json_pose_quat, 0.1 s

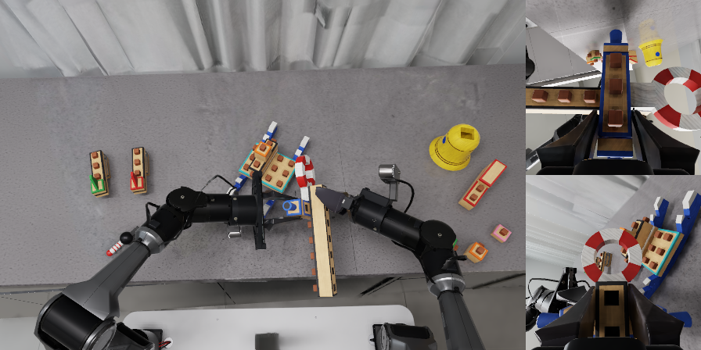R 284 -128 169, 55 79 -27, 21 -44 -87, 31. L 251 -68 169, 9 -96 -27, 98 3 21, 31. Camera -6 -8 888, 42 1 -91, -2 -100 -2
{"right": {"position": [0.284, -0.128, 0.169], "rotation": [0.524, -0.793, 0.069, -0.303], "gripper": 0.031}, "left": {"position": [0.251, -0.068, 0.169], "rotation": [0.489, 0.599, 0.525, -0.357], "gripper": 0.031}}

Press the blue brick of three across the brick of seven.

{"right": {"position": [0.283, -0.128, 0.169], "gripper": 0.050}, "left": {"position": [0.251, -0.065, 0.168], "rotation": [0.489, 0.601, 0.523, -0.355], "gripper": 0.000}}
